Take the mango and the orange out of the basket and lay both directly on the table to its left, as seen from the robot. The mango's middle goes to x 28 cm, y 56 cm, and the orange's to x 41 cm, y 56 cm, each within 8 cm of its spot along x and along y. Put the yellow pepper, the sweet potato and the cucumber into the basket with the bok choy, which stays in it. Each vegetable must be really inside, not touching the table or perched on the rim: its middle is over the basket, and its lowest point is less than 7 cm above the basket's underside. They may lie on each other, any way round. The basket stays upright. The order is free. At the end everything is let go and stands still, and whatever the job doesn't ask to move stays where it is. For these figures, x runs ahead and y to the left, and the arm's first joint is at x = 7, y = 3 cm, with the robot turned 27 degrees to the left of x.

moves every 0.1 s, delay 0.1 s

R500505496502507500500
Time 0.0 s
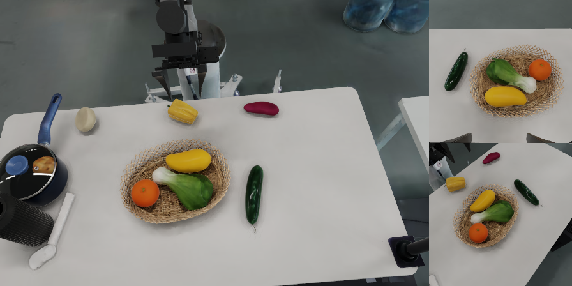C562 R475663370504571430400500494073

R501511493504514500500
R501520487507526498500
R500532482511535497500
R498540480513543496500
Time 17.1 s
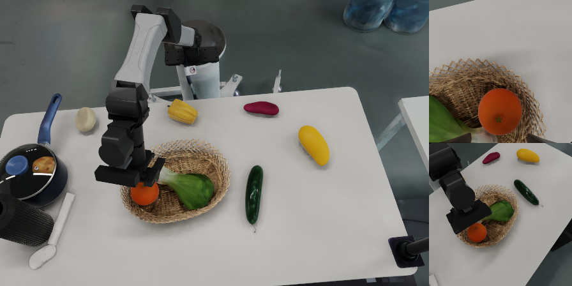C562 R444694328490590457402499520074

R502500503
R502506502
R502507501
R502505500
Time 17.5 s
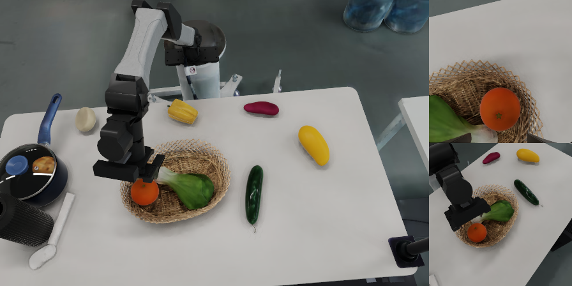C562 R444692329490589456402499520074

R501505500
R501505500
R500505500
R500505500
R500505500
R500505500
R500505500
R500504500
R500504500
R500504500
R500504500
R500504500
R500504500
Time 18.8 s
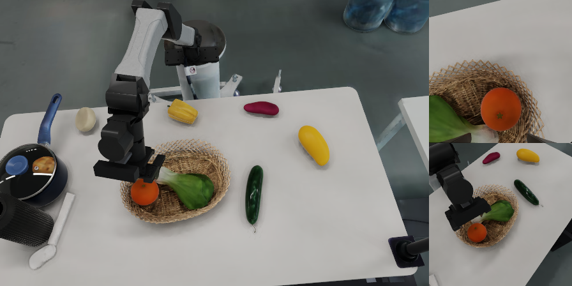C562 R444692329490589456402499520074

R500503500
hold
hold
hold
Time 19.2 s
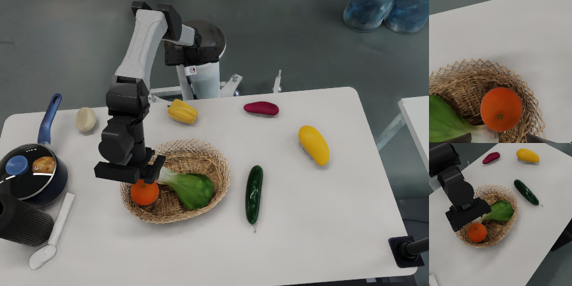C562 R444693329490590457402499520074

hold
R498506496
R497513492
R496520488
R495521484498501501500
R495515485
R495510488
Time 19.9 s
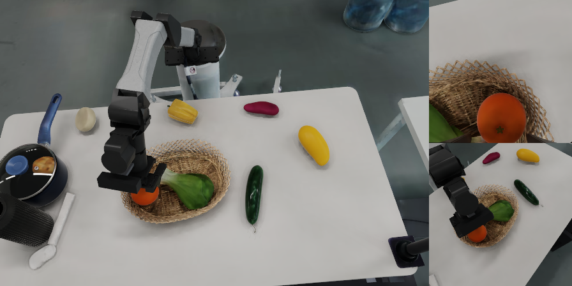C562 R444701326491590458402499520074

R496504492
R496499494
R496495495
R496494494
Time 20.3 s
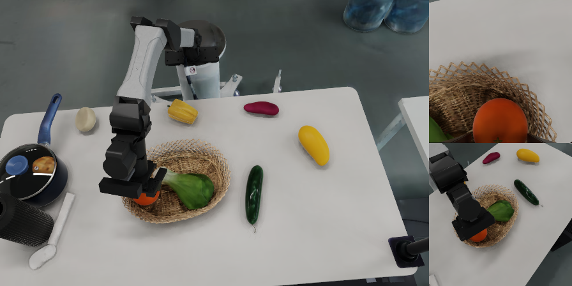C562 R444704325491590458402499520074

R497494494
R496494494
R497494495
R497494496
R497495496
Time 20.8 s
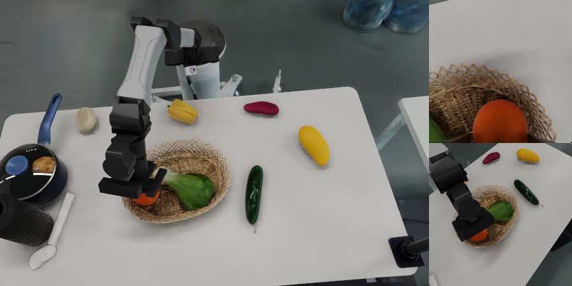C562 R444704324491590457402499520074

R498495497
R499497498
hold
hold
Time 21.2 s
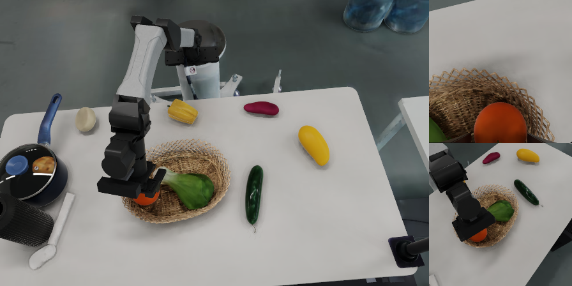C562 R443702323490589456402499520074

hold
R500501500500500500478
R500501500500500500478
R500501501501500500489
R500501501501500500492
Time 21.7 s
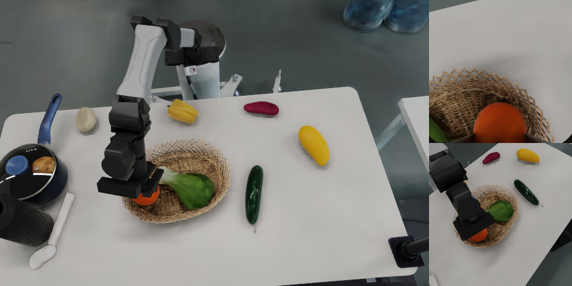C562 R443702323490589456402499520061

R500500501501500500492
R500500502501500500492
hold
hold
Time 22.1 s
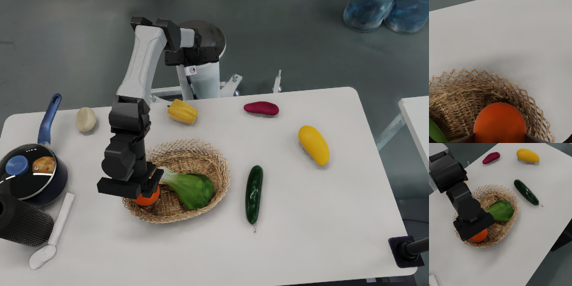C562 R443703323490589456402499520061

hold
hold
hold
hold
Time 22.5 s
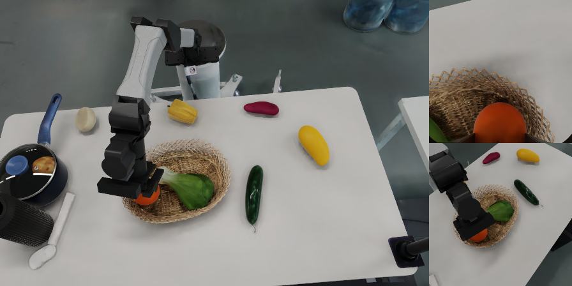C562 R444703323490589456402499520061

R499500500500500500514
R500500500500500500514
R500500500500500500510
hold
